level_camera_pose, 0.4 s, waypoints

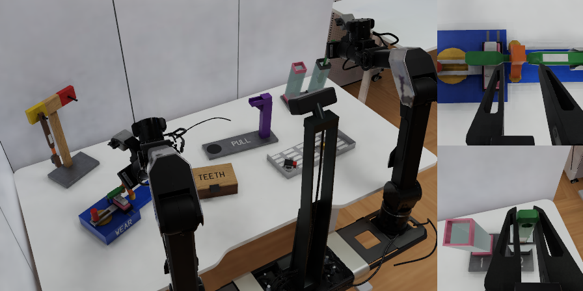R 357 674 1298, -26 31 92, 96 1 27, 16. L -240 786 815, -54 71 46, 65 0 76, 33. Camera 922, -1 65 76, 100 1 0
R589669574474531592596501527016 L440697454446571546565500576033

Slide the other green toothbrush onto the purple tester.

R591643570474528592596501527004 L440697454446571546565500576034
